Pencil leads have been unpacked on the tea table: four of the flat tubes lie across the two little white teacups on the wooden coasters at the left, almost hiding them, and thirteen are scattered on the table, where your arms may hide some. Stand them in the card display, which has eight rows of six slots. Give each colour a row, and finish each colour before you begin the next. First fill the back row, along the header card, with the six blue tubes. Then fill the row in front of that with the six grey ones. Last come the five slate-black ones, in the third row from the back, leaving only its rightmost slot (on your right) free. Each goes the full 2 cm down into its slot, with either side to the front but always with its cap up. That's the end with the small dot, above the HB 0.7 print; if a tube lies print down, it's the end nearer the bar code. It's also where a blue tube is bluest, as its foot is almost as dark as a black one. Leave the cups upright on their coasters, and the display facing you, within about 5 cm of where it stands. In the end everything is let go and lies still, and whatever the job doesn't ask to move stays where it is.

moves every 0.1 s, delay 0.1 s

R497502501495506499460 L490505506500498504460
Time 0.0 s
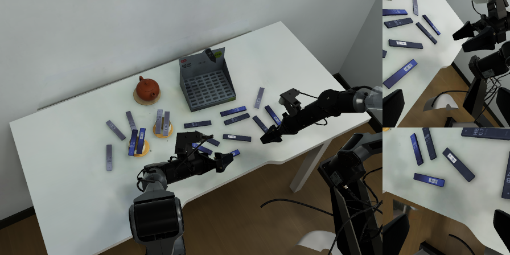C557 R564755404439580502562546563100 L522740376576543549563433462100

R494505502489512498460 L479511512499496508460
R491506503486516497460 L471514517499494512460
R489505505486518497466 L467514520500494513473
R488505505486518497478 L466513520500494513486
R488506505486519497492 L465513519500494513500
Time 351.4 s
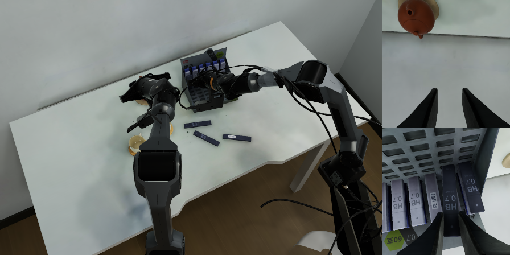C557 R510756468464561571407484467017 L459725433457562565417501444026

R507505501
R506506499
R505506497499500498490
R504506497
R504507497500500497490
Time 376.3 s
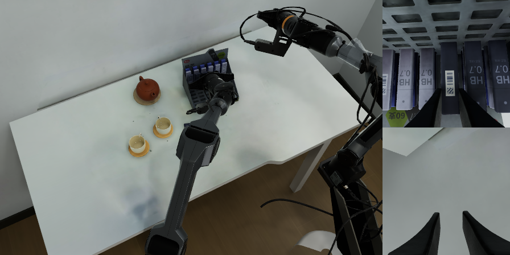C557 R568699481490550586404473504026 L515760472476554581404500472018

L486501502499496502505
L487500502500496502500
L492497494500497502500
L497493487
L502490477499496500507
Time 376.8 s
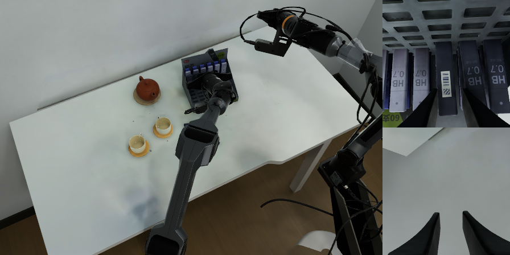C557 R568699481490550586404473504026 L513760472475554580404499471026

L506486471499494499507
L505492465496489496500
L503499462494486493500
L499508458492483491500
L495513455491481490500
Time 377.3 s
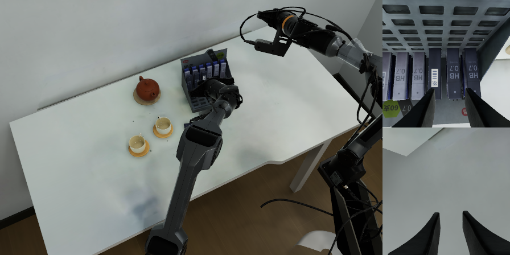C557 R568699481490550586404473504026 L513758460467559574409500459032

L494515454490481491500
L494515454490481491500
L497509468494487493500
L498509468494487493500
L498510464493485493500
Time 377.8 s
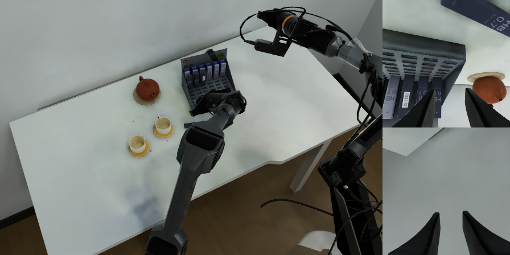C557 R568699481490550586404473504026 L510763444459571557421503439032

L499507471494488495500
L498509467493487494500
L498510464493486493500
L498508470494488495500
L499508472494488495500
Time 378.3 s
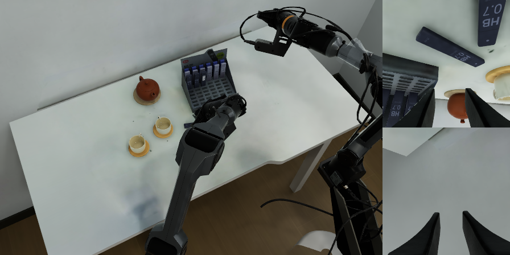C557 R568699481490550586404473504026 L508767432456579542433503426032

L500508473494488495500
L499508473494488495500
L500506480496491496500
L500507486497493497500
L500509491498495498500
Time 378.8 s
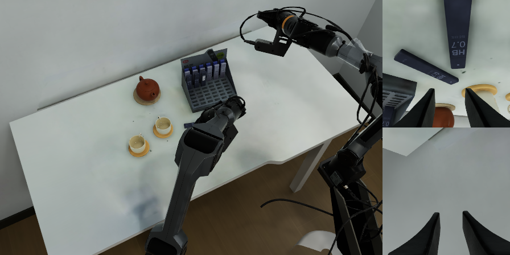C557 R568699481490550586404473504026 L508770424456585530444501417032

L500510492498495498500
L499511493498495499500
L498513494498496499500
L498513495498497500500
L498513496
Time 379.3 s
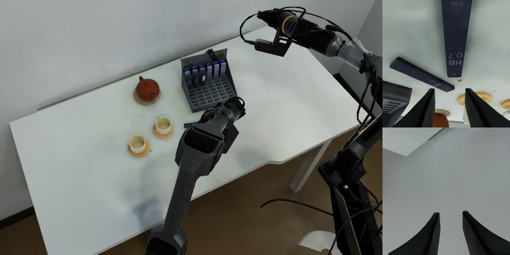C557 R568699481490550586404473504026 L508773422457586527448501415032

L499513497
L500511497
L501508498
L500505498
L500504499
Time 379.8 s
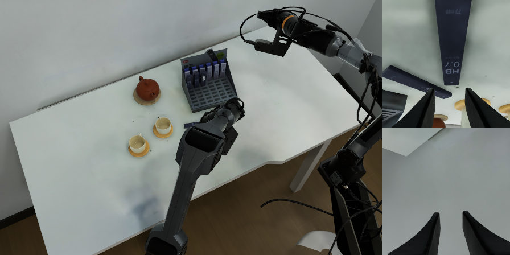C557 R568699481490550586404473504026 L507775422456586526449500414032

L501504499
L501504499
L500504499
L500503499
hold
hold
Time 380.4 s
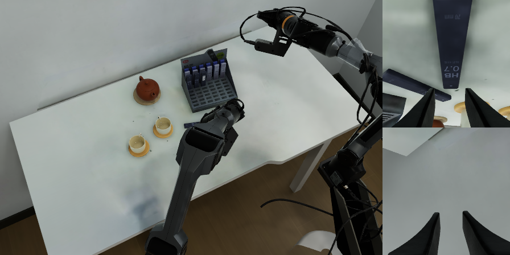C557 R568699481490550586404473504026 L507776421456586525450500414032

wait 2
L500503500
L499506500
L499508499
L498508500
L498507501
L498506501
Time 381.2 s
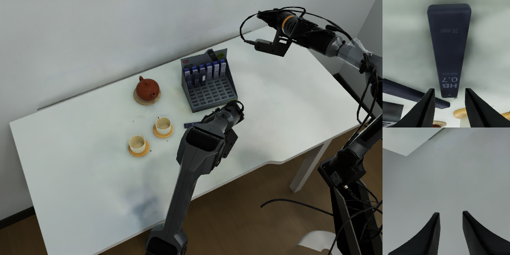C557 R568699481490550586404473504026 L507779421457587525450500413032

L498503502
L498501501
L499501501
L499501501
L499501501
L498501501
L499501501500500500478
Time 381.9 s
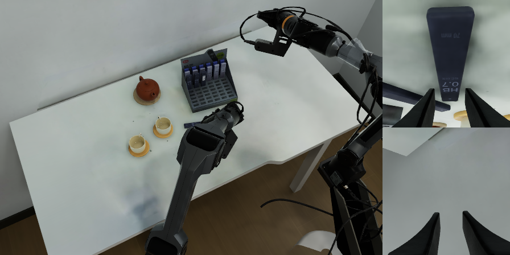C557 R568699481490550586404473504026 L507780421457586525450500414032

L499501500499500500478
L499501500499500500488
L500501500500500500493
L500501500500500499493
L500501500500500499493
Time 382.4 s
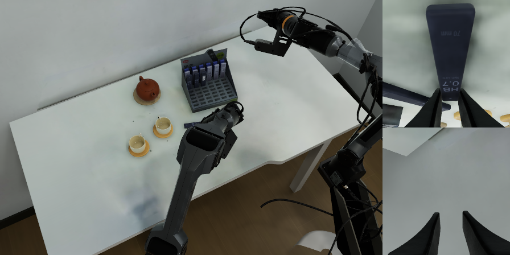C557 R568699481490550586404473504026 L507780421456586526450500414017

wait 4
L500491499
L500482499
L500476498501495498490
L500472498502490496490
L499474497504484494490
L499477496505479492490
L498480494506476491490
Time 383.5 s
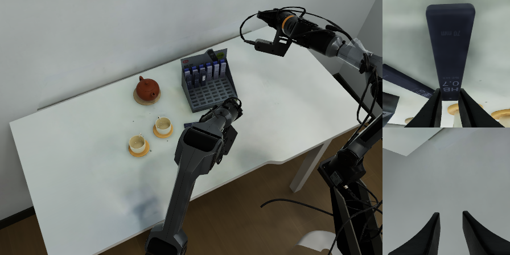C557 R568699481490550586404473504026 L506776420458588522458503409017

L498482493505475491490
L498483492505475491490
L498484491505475491490
L498485490505475491490
L498487488505475491490
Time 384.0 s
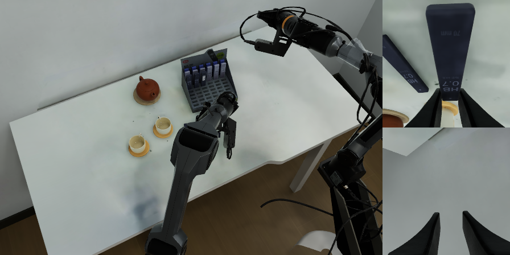C557 R568699481490550586404473504026 L505773417463592514491511401017

L497489486503475492490
L497491486503475492490
L497491486502475492490
L498491486502475492490
L499491487502475492490
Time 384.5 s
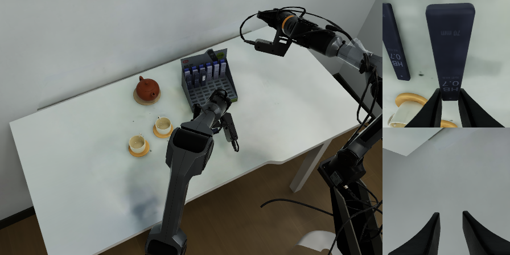C557 R568699481490550586404473504026 L504772412470595506525514404017

L499492487502475492490
L500492487501475493490
L500492488501475493490
L501492489501475493490
L501492489500475493490
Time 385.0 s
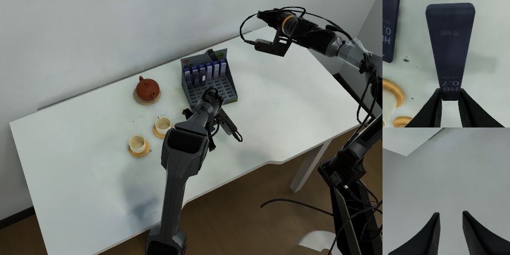C557 R568699481490550586404473504026 L503772407478598499557512418017

L501492489500475493490
L502492489500475493490
L502492490500475493490
L503492491500475493490
L503492492500475493490
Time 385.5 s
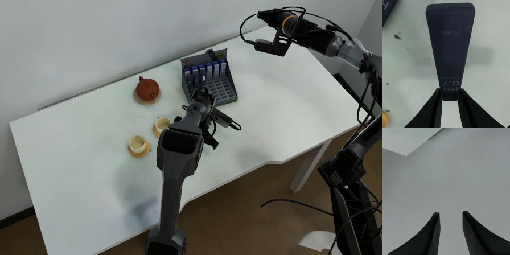C557 R568699481490550586404473504026 L503772403488599492582505442017

L503492493500475493490
L504492494500475493490
L504492495500475493490
L505492496500475493490
L505492497501475493490
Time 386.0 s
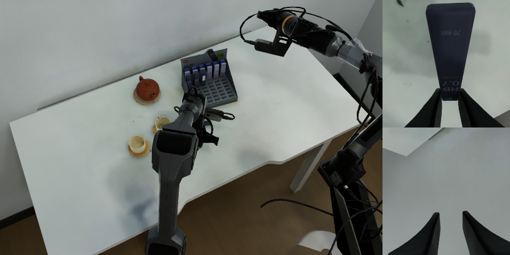C557 R568699481490550586404473504026 L503772399499599487596497473017

L505492497501475493490
L504492497501475493490
L504492498500475493490
L505492499500475493490
L505492499500475493490
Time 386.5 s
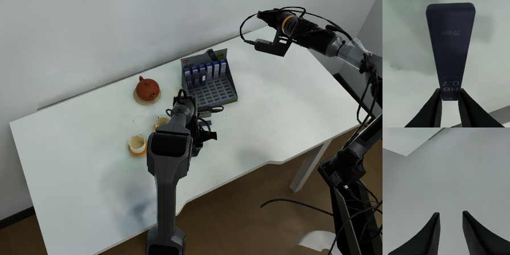C557 R568699481490550586404473504026 L504772396511598487599490508017

L505492499500475493490
L504492501501483495490
L504492503501491497490
L503492503502497499490
L503492503
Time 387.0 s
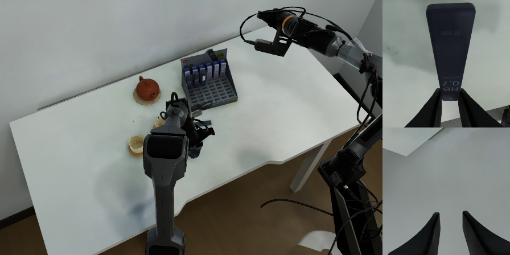C557 R568699481490550586404473504026 L504772395520597489593485532017

L503492503
L503492503
L503494503
L502496502
L502497501
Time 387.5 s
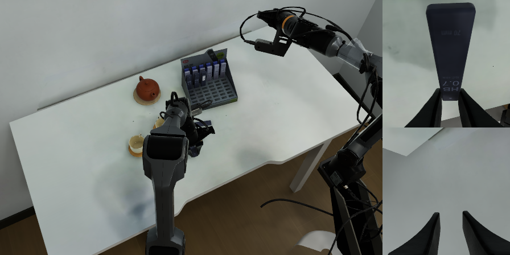C557 R568699481490550586404473504026 L504770395520597490593484533017

L502498501
L502499501
hold
hold
hold
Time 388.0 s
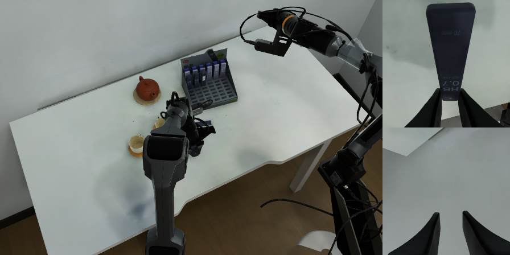C557 R568699481490550586404473504026 L505770396520597491593484532017

hold
L500500499499493498490
L501500498498485496490
L500501497497478495490
L499502496497475494490
L498503496497475494490
L499503496497475494490
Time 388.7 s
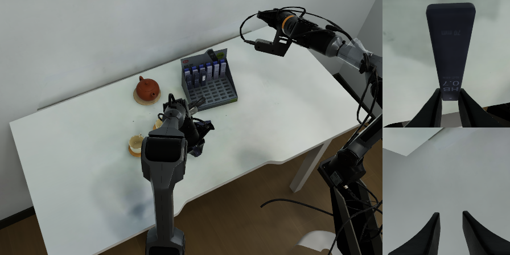C557 R568699481490550586404473504026 L507769395527596494583480552017

L499503497497475494490
L499502497496475494490
L498502497496475494490
L498502497496475495490
L498503497496475495490
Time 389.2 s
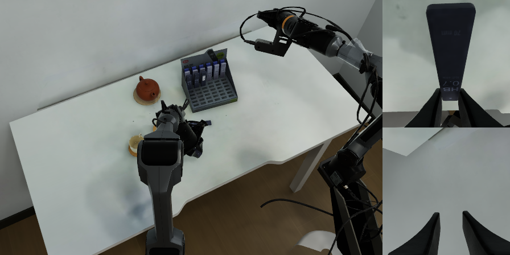C557 R568699481490550586404473504026 L507769395536593501559477578017

L498503498496475494490
L498503498496475494490
L498503498496475494490
L498503497496475495490
L497503497496475495490
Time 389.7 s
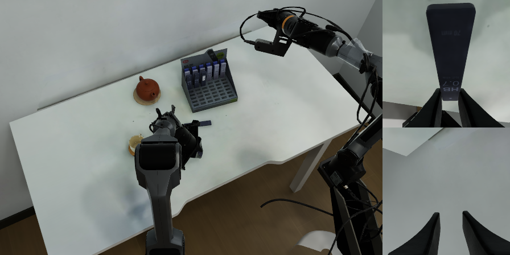C557 R568699481490550586404473504026 L508770394541591509528478593017

L497503498496474495490
L497503498496474494490
L497503498496475494490
L496503498495475494490
L496503498495475495490
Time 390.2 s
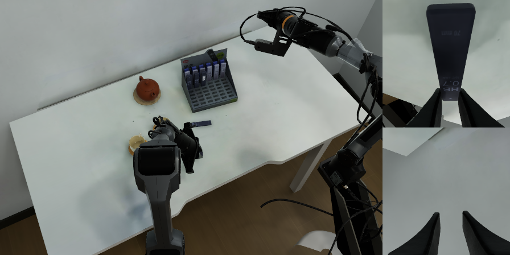C557 R568699481490550586404473504026 L509770394543588519493482598017

L496503497495475495490
L496505497495475495490
L496506497495475495490
L497508497495475495490
L498509497494475495490
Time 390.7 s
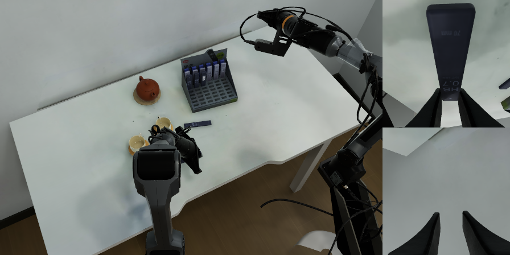C557 R568699481490550586404473504026 L508770395541586529459489591017

L498510497494475495490
L498510497494475495490
L498513496495481496490
L498515496496487498490
L497516495497492499490
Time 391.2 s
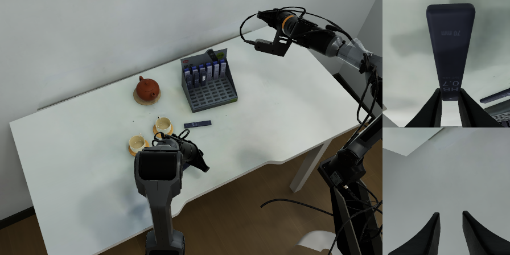C557 R568699481490550586404473504026 L508773395537585537432498573017

L498515494497496500490
L498515494497499501490
L499515494
L499516493
L499516493
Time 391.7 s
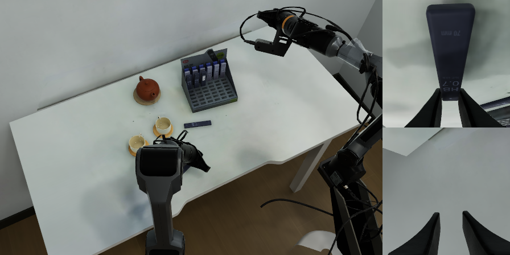C557 R568699481490550586404473504026 L507776396535586539427499568017

L499514493
L499511493
L499509493
L499508492498501501515
L499508492498501501515
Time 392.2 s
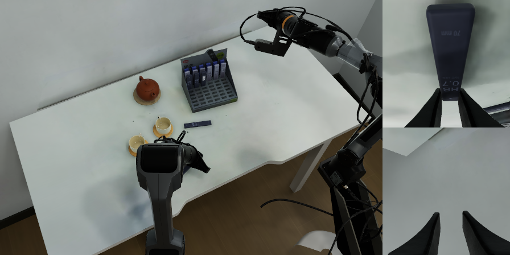C557 R568699481490550586404473504026 L507778396535585539427499568018

L499508492498501501511
L499507494
L499504496
L500502498
hold
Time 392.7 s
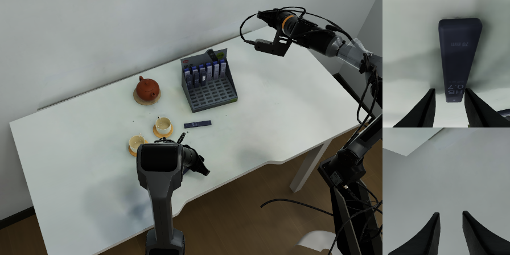C557 R568699481490550586404473504026 L507780395534586537428499569031

hold
hold
hold
R499509495496506504507 L500491499
R497518491492512509507 L500482499
R497524488491515511500 L495469504503499498500
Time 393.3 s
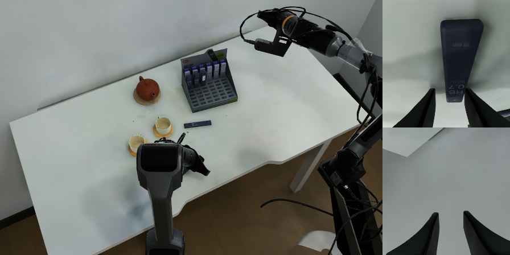C557 R568700480491551586405471508030 L507779394534587537427499569031

R496527488490515511500 L491459510507499497500
R496525489491513509500 L491457514509499495500
R497525489492513508500 L487456518511498495500
R496525489492513508500 L485456519511498495500
R496526488492514508500 L482455520512498495500
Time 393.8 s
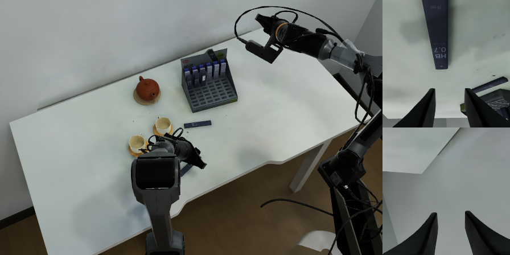C557 R567707476499558581413459528031 L503766397536582544426496567031

R497521491493510505500 L488466515508499496500
R497520490494510505500 L487466514508499496500
R496521489493510506500 L486462515509499496500
R495523488493512508500 L483456517511499496500
R497519491494509505500 L487466514509499497500
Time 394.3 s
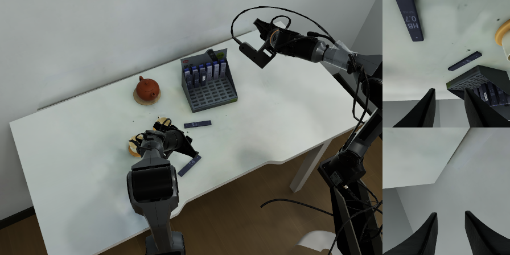C557 R566714472505564576423454543031 L497754403538575554424492564031

R497519490494510505500 L486465513509499497500
R496521488494511506500 L484462513509499497500
R495523486493513507500 L482454516511499496500
R496518489494510505500 L487464512509499498500
R497519489494510505500 L487464511509499498500
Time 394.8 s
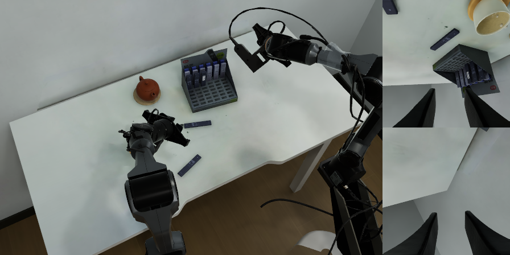C557 R564720469509570571434451557031 L490742408539567563421489560031

R496520488494511506500 L485460511509499497500
R494522486494513507500 L482453514511499496500
R496518489495510505500 L486462510509499497500
R496518488494510505500 L487462509509498497500
R496519487494511505500 L485459510509498497500
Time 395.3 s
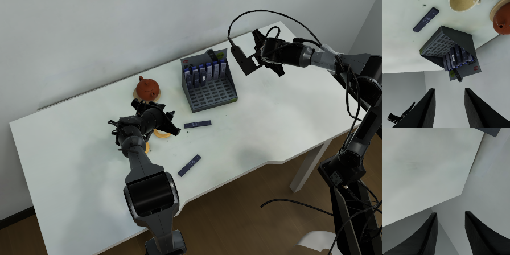C557 R563726465512575565447449568031 L484731412539559570419485557031

R494522485493513506500 L482452512511498496500
R496517488495510504500 L486461509509498497500
R495521485494513506500 L493474504506499497500
R493525482493516508500 L498484501503500498500
R491530477491520510500 L500487500
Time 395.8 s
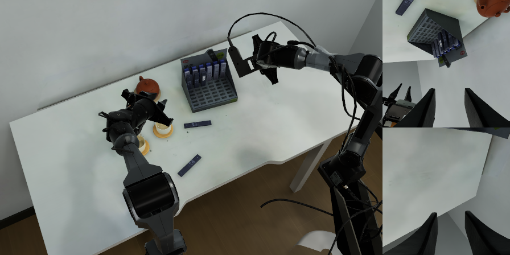C557 R561732460515580558463450578031 L479721415539552576418483554031

R490532475490521510500 L500487501
R490531475490522510500 L499488501
R489530475490522510500 L500490500
R489529474490522510500 L500494499
R488528474490522509500 L500497500
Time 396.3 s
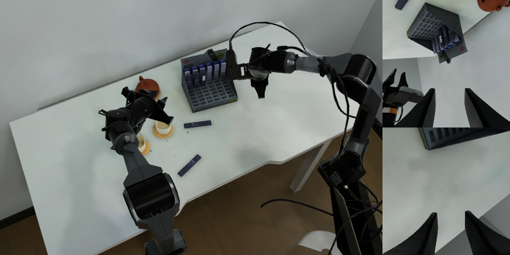C557 R558743452517588544494456590031 L479719416540551577418483554031

R488527473490523509500
R487526473490523508500
R487524473490523508500
R486523472490523507500
R485521472490523507500
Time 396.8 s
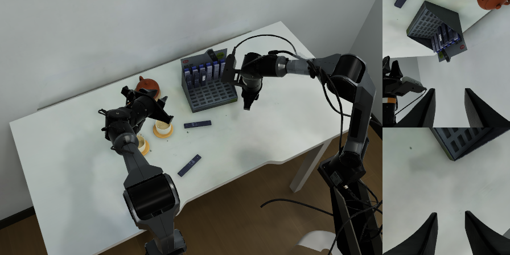C557 R553753443516595528528469591031 L479718416540550577418483554031

R484520472490523506500
R484519472489523506500
R484518472489523505500
R484517471489523505500
R483516471489523504500
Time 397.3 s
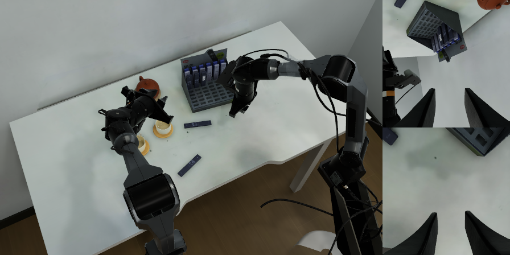C557 R546759433512599512558483580031 L479718416540550577418483554031

R482515471489523504500
R481513472489523504500
R480512472488523503500
R479511473488523503500
R479511473488523503500
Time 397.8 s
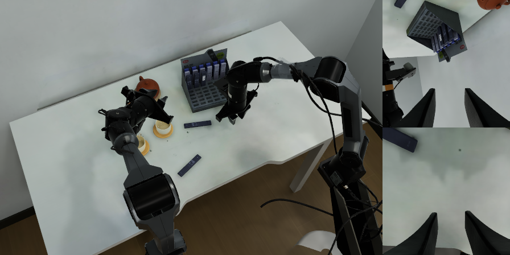C557 R539764424507600495581497558031 L479718416540550577418483554031

R479510472488523502500
R478509473488522502500
R477509473488522502500
R476508474488523503500
R476508474488523502500
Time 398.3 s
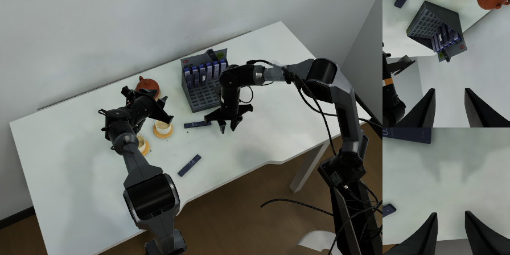C557 R531767415500598480595506529031 L479718416540550577418483554031

R474507475488523503500
R474507476488523502500
R474506476487523502500
R474506477487523502500
R474506478488523502500
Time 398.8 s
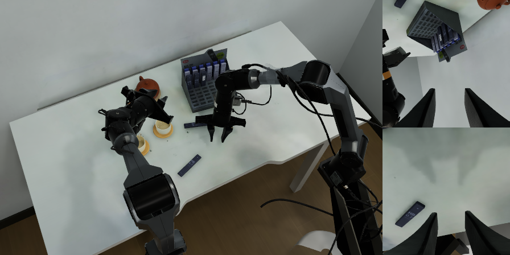C557 R522768406488594468599511496031 L479718416540550577418483554031

R474506478488523502500
R475505479488523501500
R477506479487523500500
R480507480487523500500
R481507481487523499500
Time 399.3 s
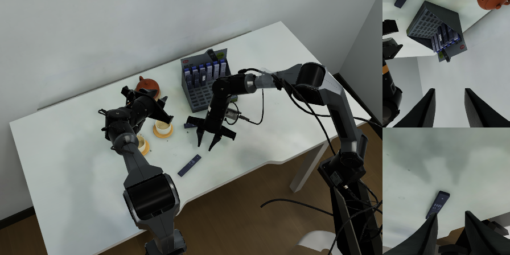C557 R511769400473588461592511463031 L479718416540550577418483554031

R484507484487523499500
R487507485486523499500
R491511489488519498500
R495514491491515498500
R498514493493510498500
